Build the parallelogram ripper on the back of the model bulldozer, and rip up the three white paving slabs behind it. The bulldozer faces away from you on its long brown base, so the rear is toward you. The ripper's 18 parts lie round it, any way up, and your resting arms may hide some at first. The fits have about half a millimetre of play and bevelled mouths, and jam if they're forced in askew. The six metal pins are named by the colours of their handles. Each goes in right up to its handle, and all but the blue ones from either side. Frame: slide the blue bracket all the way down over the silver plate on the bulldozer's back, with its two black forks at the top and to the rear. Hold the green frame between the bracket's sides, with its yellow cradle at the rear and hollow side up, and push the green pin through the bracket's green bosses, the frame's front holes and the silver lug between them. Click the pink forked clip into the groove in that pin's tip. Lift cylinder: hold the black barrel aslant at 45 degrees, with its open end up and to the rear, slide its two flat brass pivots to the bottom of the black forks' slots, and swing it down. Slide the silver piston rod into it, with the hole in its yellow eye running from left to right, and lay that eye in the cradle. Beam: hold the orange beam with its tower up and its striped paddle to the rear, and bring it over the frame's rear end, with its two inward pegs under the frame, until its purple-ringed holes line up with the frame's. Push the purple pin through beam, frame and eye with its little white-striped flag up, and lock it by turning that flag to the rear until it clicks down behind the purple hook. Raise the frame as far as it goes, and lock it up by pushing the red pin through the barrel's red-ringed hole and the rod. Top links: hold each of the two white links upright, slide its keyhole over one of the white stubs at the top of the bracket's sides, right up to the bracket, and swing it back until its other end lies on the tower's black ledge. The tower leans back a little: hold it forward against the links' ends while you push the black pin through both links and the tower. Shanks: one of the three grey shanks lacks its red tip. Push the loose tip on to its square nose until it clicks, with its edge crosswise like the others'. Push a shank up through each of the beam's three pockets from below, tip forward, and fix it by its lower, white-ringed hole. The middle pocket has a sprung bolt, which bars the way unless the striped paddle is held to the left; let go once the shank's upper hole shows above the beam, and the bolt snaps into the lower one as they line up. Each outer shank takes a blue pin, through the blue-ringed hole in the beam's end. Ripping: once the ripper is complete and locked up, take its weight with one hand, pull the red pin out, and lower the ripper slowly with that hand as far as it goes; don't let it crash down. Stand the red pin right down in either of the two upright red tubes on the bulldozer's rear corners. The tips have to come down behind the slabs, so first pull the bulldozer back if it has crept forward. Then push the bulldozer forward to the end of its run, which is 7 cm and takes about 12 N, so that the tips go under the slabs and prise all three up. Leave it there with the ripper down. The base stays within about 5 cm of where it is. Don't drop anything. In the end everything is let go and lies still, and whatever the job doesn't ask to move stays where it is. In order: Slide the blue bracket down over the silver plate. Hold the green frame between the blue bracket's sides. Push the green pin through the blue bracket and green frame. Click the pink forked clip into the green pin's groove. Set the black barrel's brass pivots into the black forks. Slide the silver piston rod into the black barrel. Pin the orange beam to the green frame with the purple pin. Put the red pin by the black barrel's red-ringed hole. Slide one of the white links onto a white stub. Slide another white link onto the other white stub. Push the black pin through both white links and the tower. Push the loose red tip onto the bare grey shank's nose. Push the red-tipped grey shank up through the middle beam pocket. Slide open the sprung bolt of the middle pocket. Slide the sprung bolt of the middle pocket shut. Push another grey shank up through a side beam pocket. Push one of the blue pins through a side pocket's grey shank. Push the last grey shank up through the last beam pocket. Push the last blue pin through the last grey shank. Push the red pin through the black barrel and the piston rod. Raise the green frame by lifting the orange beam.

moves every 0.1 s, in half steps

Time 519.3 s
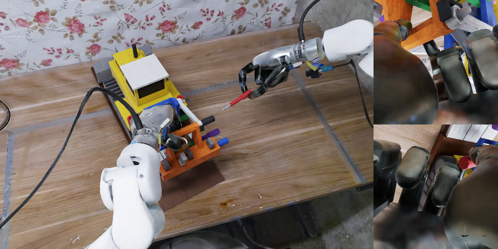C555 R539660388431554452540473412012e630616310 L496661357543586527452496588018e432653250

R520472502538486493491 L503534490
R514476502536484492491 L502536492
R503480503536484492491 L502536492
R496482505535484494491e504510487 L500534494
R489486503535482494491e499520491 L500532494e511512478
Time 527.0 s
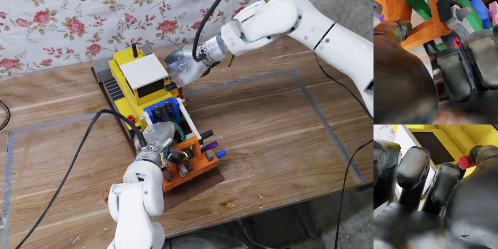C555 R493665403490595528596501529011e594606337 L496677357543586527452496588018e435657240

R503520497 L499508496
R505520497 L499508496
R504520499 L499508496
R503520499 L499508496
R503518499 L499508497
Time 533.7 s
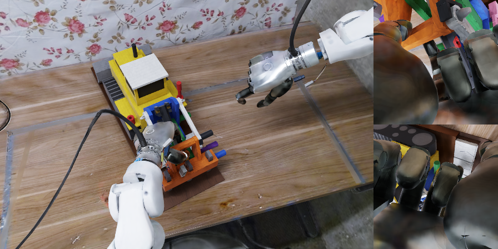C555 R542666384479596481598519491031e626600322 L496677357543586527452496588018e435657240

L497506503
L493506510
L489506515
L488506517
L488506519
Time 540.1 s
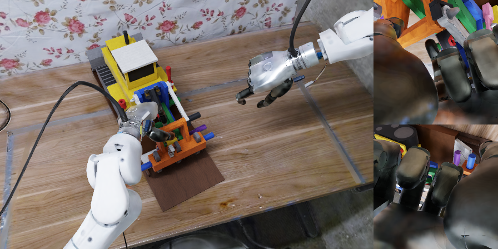C555 R542666384479596481598519491031e626600322 L484673369544587524454498589033e430653247

L434426484
L421446486503502503500
L421470484
L422488482499502502500
L422492482
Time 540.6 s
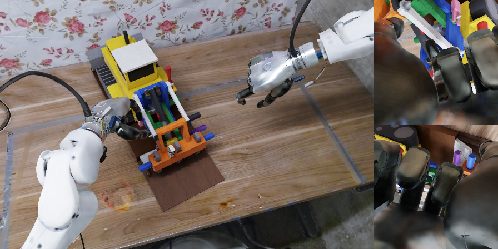C555 R542666384479596481598519491031e626600322 L468664364544587523457498590033e420647239

L417494483501500503500
L418500481
L416502480499500502500
L416504480
L415502482499500502500
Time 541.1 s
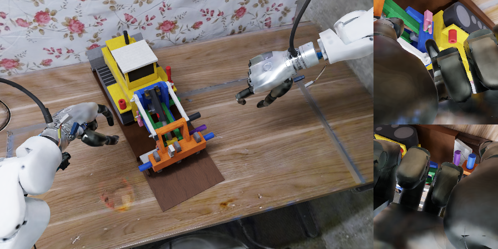C555 R542666384479596481598519491031e626600322 L450663359544587522459497591033e414642229

L418502481
L415502482499500502500
L418502481e480470469
L418504481500500500500e482470471
L418508481
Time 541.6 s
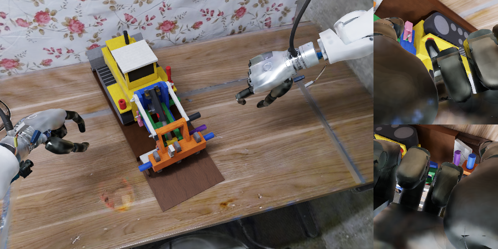C555 R542666384479596481598519491031e626600322 L433663355544587521462497592033e410636222

L424512483499500502500
L447508488
L461512492
L467518492500502500500
L469522492
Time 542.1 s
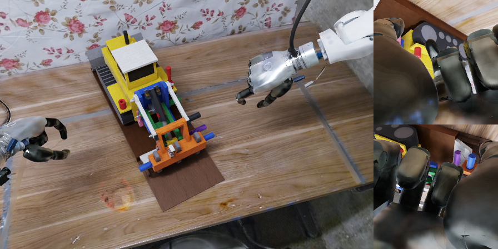C555 R542666384479596481598519491031e626600322 L422667352544588520463497593033e409633219

L472518496
L478512495
L480510496
L482510497
L484510497500500500500
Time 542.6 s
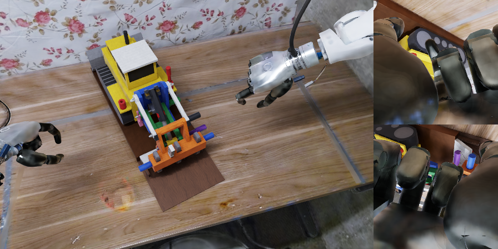C555 R542666384479596481598519491031e626600322 L418670351544588520463497593033e409633218

L484508497
L485508500
L489504501
L494500500
hold
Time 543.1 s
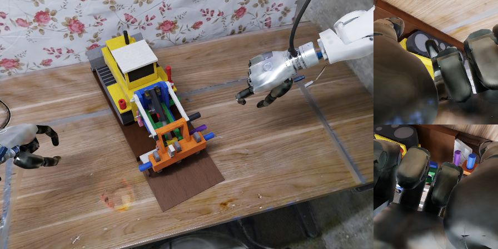C555 R542666384479596481598519491031e626600322 L416671350544588520463497593033e409633218

hold
hold
hold
hold
hold
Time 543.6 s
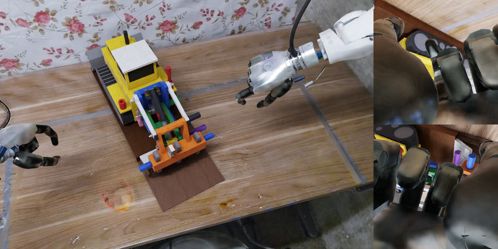C555 R542666384479596481598519491031e626600322 L416671350544588520463497593033e409633218

hold
hold
hold
hold
hold
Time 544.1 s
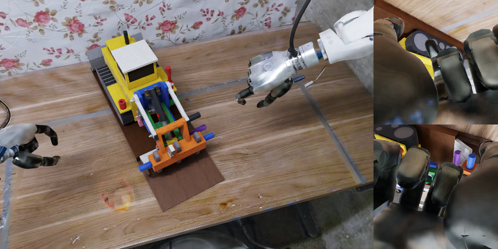C555 R542666384479596481598519491031e626600322 L416671350544588520463497593033e409633218

done
